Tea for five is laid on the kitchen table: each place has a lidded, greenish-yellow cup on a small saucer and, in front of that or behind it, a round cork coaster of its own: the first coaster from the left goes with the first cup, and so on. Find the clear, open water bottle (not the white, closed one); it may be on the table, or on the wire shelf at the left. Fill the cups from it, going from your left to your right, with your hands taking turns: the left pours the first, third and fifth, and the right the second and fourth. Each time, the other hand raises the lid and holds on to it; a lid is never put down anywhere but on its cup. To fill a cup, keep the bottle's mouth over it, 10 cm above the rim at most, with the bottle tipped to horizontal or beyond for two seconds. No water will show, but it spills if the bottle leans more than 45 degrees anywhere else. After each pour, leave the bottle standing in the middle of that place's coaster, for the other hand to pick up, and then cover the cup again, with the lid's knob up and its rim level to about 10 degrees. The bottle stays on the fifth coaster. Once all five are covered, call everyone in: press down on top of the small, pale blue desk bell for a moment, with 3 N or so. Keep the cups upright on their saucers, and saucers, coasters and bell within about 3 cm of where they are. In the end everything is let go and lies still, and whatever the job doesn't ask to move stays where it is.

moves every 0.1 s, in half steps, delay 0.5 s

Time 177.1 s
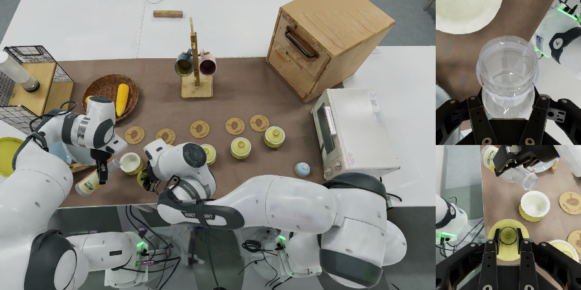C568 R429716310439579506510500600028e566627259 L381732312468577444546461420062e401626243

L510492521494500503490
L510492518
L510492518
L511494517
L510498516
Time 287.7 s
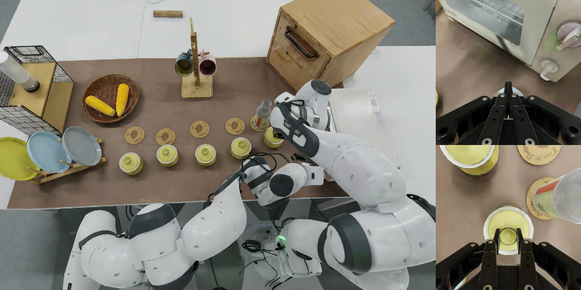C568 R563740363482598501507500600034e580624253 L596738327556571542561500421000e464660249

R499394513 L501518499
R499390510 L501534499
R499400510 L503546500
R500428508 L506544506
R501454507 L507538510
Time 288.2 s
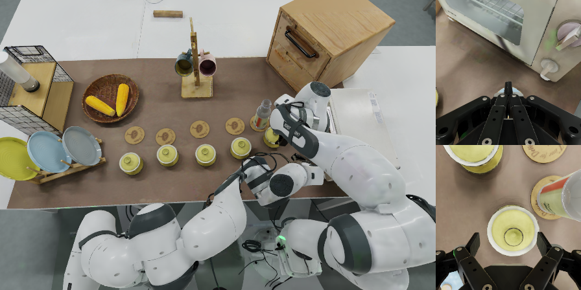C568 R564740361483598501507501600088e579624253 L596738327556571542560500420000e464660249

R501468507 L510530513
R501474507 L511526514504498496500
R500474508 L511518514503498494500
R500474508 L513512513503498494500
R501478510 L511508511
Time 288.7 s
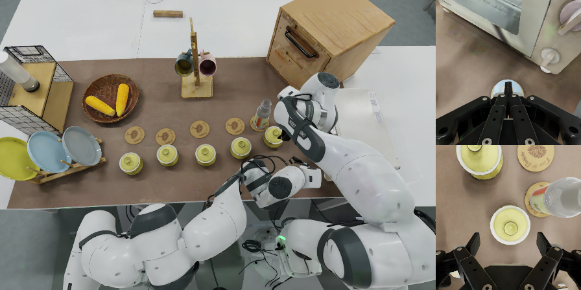C568 R563728362482598502506499600087e579625247 L595743325555573541560500420000e464661248

R503486508 L511506511
R504494504 L511506511
R503502503 L511506511
R503504503 L510506510
R501506501 L510504507
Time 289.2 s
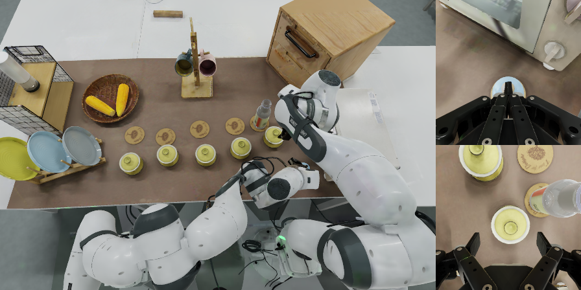C568 R563726362482598502506499600087e579625246 L594746325555572542560501420000e466663249

R500504503 L510504504
L507504504
L506504503
L503504500
L501504499
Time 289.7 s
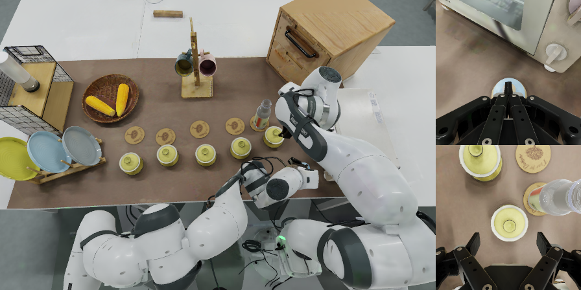C568 R564724362483598501507500600087e579625246 L595746326556571543560500420000e466663249

L500504497
L499504499
L499490499
L499474499
L499436499
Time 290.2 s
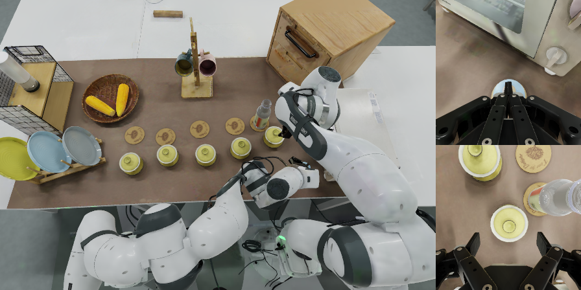C568 R563724363482598501507500600087e579624247 L596746327557570543561500420000e467664249

L497398497
L493390499499500504540
L487398496499500504540
L482430496499500504540
L479460496500500506540
L480480497501500507540
L480486497501500507540
L480486497503500506538
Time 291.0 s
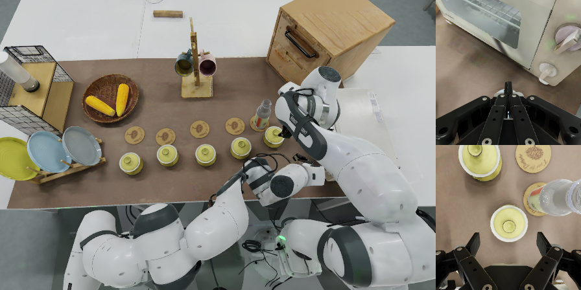C568 R563724363482598501507500600087e579624247 L598736327558569543561499420006e465662249

L480484500503500506525
L482486499501500504513
L483490497
L486494494
L490498496
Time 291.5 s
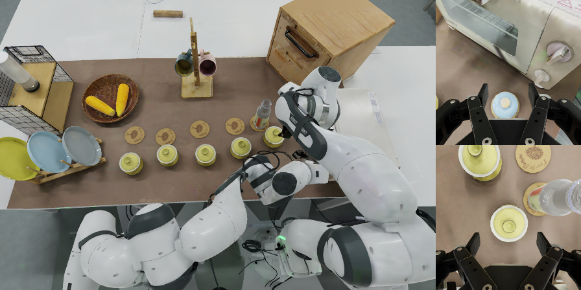C568 R563724363482598501507500600087e579624247 L598731327558570542561498420068e463660248

L494500497
hold
hold
L504500501
L506500500
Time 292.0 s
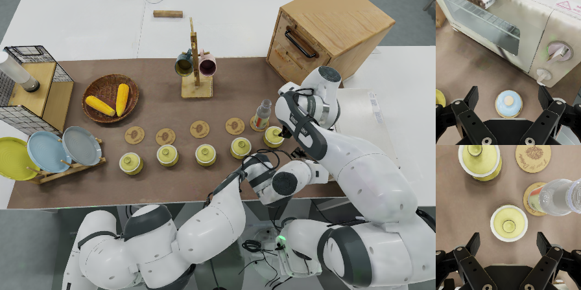C568 R564724363482598501507500600087e579624247 L596729327556571543560501420087e462658248

L506500500
L506500500
L504500501
L504500501
L504500501
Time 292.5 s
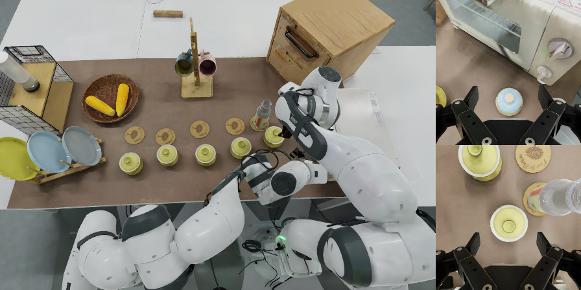C568 R564724363483598501507500600087e579624247 L595729326556571543561500420087e462657247

L504500501
L504500501
L504500501
L504500501
L504500501
L504500501
L504500501
L504500501
L504500501
L504500501
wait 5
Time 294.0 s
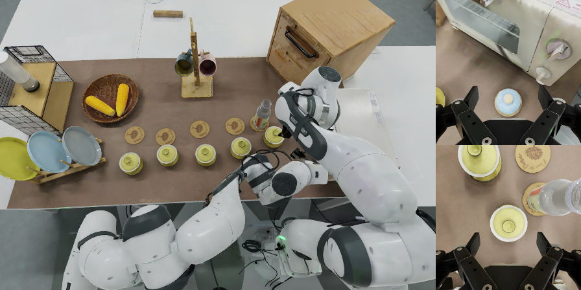C568 R563724363483598501507500600087e579624247 L596730326556571543560500420087e462657247

done
